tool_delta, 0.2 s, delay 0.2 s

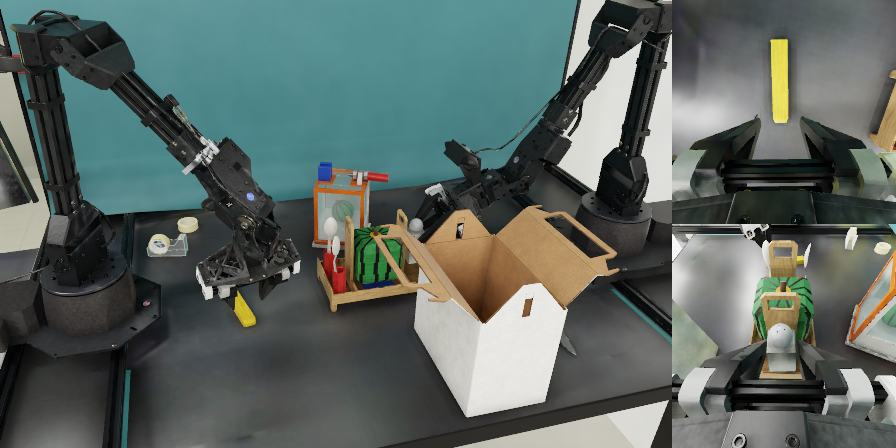R 142 529 889, -86 45 -24, -26 0 96, 31. L -142 572 767, -17 93 33, 88 -1 47, 45. Camera 627, 0 49 87, 100 0 0

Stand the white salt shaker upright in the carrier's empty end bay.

R502501504499500500481 L500500500500500500501
